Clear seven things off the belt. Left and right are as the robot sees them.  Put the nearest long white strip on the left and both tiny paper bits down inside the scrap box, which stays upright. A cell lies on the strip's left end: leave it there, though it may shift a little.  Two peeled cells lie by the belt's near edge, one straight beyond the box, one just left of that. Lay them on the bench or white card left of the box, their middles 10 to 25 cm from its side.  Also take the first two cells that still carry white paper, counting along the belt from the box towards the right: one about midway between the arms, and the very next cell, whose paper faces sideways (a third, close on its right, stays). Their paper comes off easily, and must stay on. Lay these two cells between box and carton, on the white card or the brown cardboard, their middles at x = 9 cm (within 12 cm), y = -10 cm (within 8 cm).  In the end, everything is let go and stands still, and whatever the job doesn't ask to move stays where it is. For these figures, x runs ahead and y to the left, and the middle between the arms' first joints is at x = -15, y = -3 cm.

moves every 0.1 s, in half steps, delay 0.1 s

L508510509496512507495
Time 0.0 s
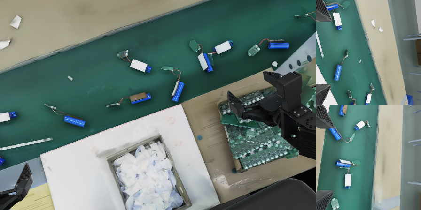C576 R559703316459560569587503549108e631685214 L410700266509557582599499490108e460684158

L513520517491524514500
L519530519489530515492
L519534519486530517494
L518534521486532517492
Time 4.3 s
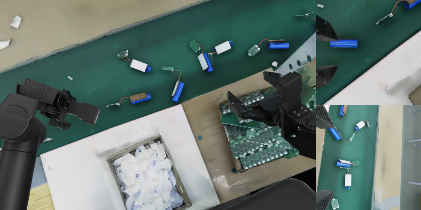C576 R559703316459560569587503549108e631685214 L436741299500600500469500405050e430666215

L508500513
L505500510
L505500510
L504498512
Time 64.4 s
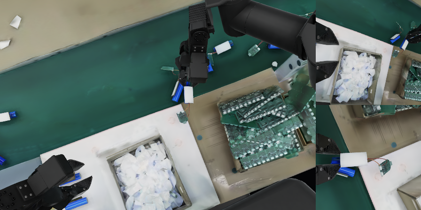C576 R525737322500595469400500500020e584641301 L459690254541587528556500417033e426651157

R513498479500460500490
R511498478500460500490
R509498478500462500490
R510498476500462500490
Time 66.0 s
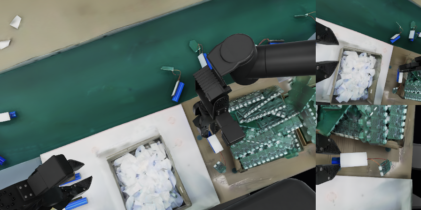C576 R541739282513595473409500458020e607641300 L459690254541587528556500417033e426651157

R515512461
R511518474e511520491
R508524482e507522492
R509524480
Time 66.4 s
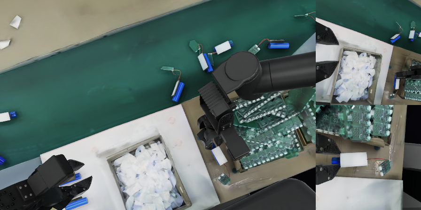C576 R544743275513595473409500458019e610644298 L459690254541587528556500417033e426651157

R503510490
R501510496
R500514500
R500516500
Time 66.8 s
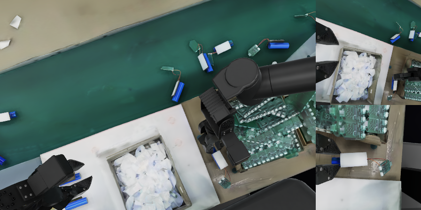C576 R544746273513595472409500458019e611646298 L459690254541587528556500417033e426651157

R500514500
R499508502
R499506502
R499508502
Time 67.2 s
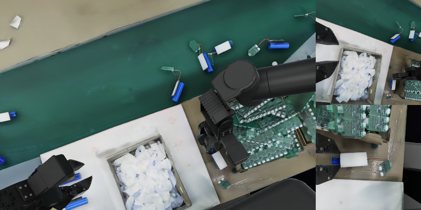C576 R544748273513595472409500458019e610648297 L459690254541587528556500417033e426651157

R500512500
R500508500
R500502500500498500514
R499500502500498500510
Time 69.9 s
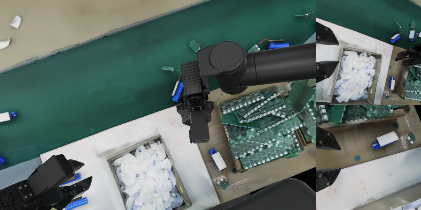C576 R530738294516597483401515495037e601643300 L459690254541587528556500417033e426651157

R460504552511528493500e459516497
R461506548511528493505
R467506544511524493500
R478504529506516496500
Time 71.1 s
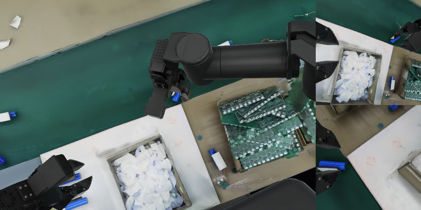C576 R516739314520598491407522531044e583646299 L459690254541587528556500417033e426651157

R494502506501506498500
R495502509501506498500
R494502506501506498500
R497502501
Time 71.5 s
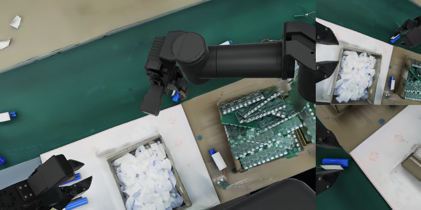C576 R514740316521598492409522535044e581646299 L459690254541587528556500417033e426651157

hold
hold
hold
hold
hold
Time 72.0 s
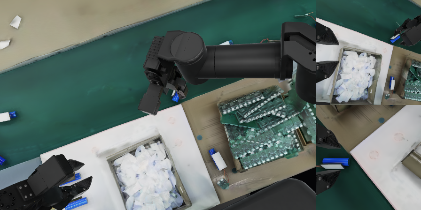C576 R514740316521597492409522536044e580646299 L459690254541587528556500417033e426651157

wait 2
R499522491500500500494
R499538485500500500494
R501536484
R503530490
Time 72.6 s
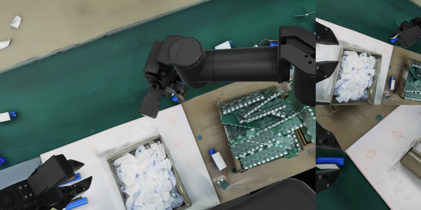C576 R514744315521597491409522536039e580648298 L459690254541587528556500417033e426651157

R503526497
R506526496
R503520497
R503516499
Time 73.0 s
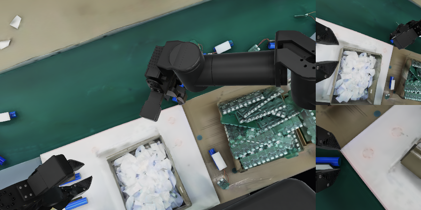C576 R515749314521597491410523536039e579651297 L459690254541587528556500417033e426651157

R503514499
R503514499
R503514499
R501508498
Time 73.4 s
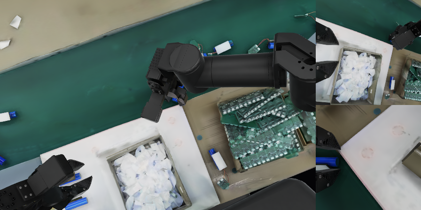C576 R516752314521597491410523536039e579652296 L459690254541587528556500417033e426651157

R501510498
R501512498
R503512499502500501470
R503512499502500501470
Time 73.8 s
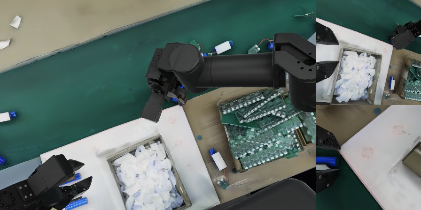C576 R516752314521597491410523536037e579652296 L459690254541587528556500417033e426651157

R498512499501498503475e502512494
R491516501503498503487
R501514492498500499494
R504512489
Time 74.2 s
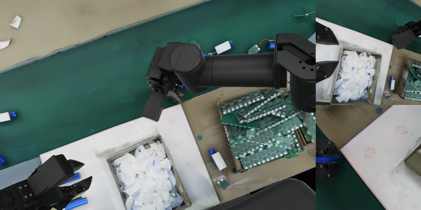C576 R516751315521598492410522536011e579652296 L459690254541587528556500417033e426651157

R501510490
R501510490
R501510490
R501510490
R501510490
R501510490
R501510490
R501510490
R501510490
R501510490
R501510490
R501510490
R501510490
R501510490
R501510490
R501510490
R501498490
R501484492
R501474498501498504507
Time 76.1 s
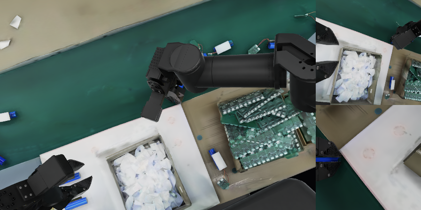C576 R516751314521597491410523536010e580652296 L459690254541587528556500417033e426651157

R499468510504500508508
R501476521506500513520
R500484525509500518516
R505490523508500515511
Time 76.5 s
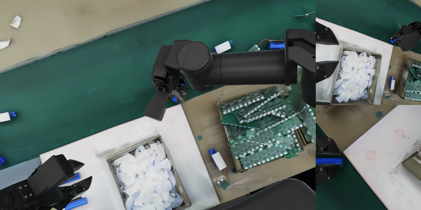C576 R516746315514599494408516536023e585650298 L459690254541587528556500417033e426651157

R503492516504500512513
R502496513503500509511
R502498513503500509508
R501500509502498507500
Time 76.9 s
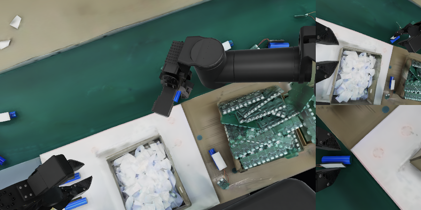C576 R516745319506600497407507537038e592649299 L459690254541587528556500417033e426651157

R502498507503498505507
R501498511504500508507
R501498509504500508505
R503500505
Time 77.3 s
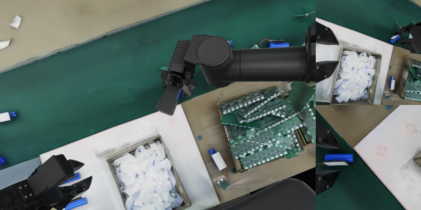C576 R516745321501600499407501537045e595649299 L459690254541587528556500417033e426651157

hold
hold
hold
R498518499
R498536499499496502500
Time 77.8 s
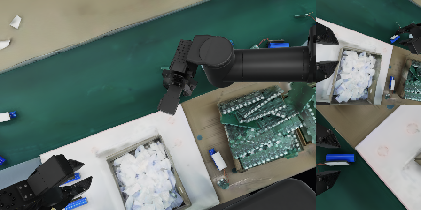C576 R516745321500600500407500537046e596650298 L459690254541587528556500417033e426651157

R501542496
R503538499
R501530498
R499524497
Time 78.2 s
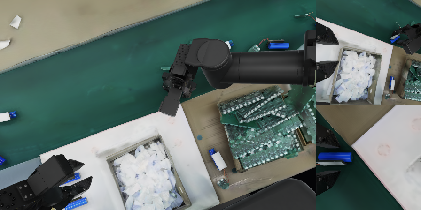C576 R516752321499600500407499536046e594652297 L459690254541587528556500417033e426651157

R498514499
R495508503
R489504507
R486502510
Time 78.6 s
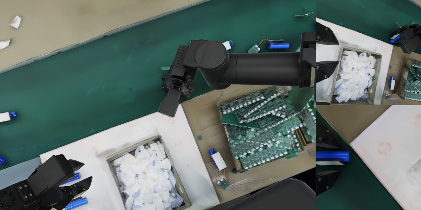C576 R516755322499600500407500536046e592653297 L459690254541587528556500417033e426651157

R483500513
R480498517
R484496511
R486496510
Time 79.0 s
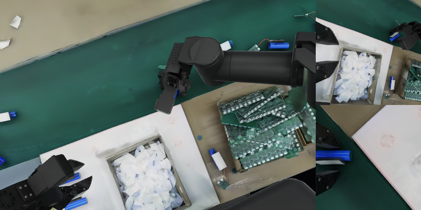C576 R513756324500600499406500535046e588654297 L459690254541587528556500417033e426651157

R488496511
R486496512
R488496511
R489496509
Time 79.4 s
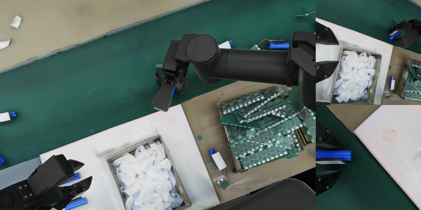C576 R512755326500600499406500535046e586654296 L459690254541587528556500417033e426651157

R488496511
R486496510
R491496508
R495496503
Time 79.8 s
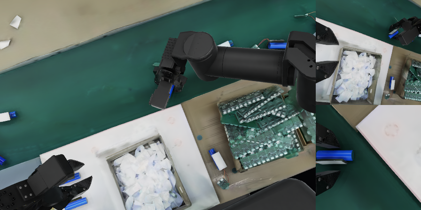C576 R510755327500600499406500535046e583654296 L459690254541587528556500417033e426651157

R497496501
R497498501
R497498503
R497498503
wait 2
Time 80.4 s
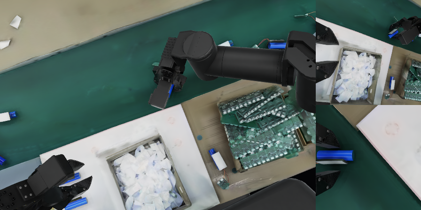C576 R509755328500600500406500535046e583654296 L459690254541587528556500417033e426651157

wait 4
R504498495
R506498489
R505500478
R500502473
R499504477
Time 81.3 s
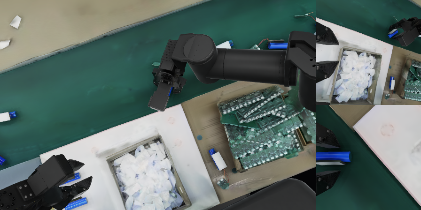C576 R509754325499600500407499536046e585653296 L459690254541587528556500417033e426651157

R502504482
R501504484
R502504482
R501504484
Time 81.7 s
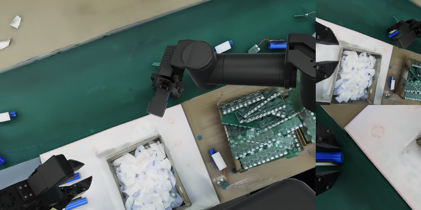C576 R508754321499600500406499535046e585654296 L459690254541587528556500417033e426651157

R504504489
R506504487501500498493
R507504485501500498493
R507506485499500497494
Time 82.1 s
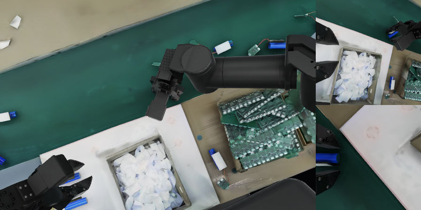C576 R508754319499600500406499535043e586654296 L459690254541587528556500417033e426651157

R506504494499500497468
R505504497500500500470
R503504497500500500478
R505504497500500500490
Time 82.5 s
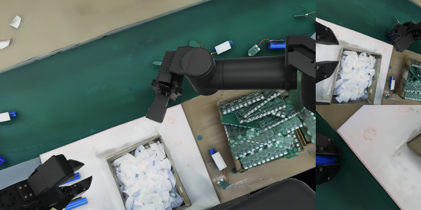C576 R508754318499600500406499535020e586654296 L459690254541587528556500417033e426651157

R505504497501500498490
R505504497500502500490
R504504499
R504504499
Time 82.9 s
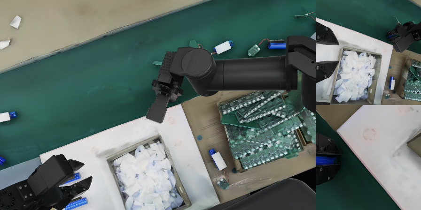C576 R508754318499600500407499535020e586654296 L459690254541587528556500417033e426651157

R503502499
R503502499
R503502499
R503502499
R503502499
R503502499
R503502499
R503502499
R503502499
R503502499
R503502499
R503484499
R503464499
R500442500500498500490
R496426501501496503490
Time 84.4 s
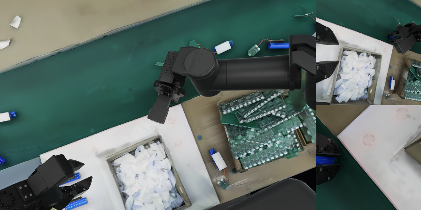C576 R510751316501600499407501536020e589653297 L459690254541587528556500417033e426651157

R508434488503492503490
R521444473501490503490
R531462462501490503490
R534472461501490503490
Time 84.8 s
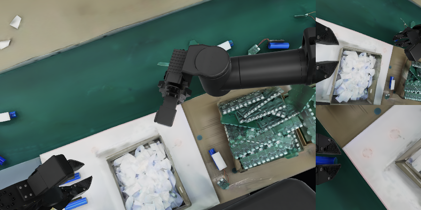C576 R514741312500600499405501531020e596649299 L459690254541587528556500417033e426651157

R538482456502490501490
R540486456502490501490
R539492452502488501490
R540496454502490501490
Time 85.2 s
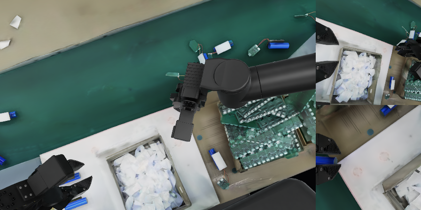C576 R522738302500600500403500524020e606647298 L459690254541587528556500417033e426651157

R541498450499490502490
R541498452499490502490
R539500452499490502490
R539504452499490502490
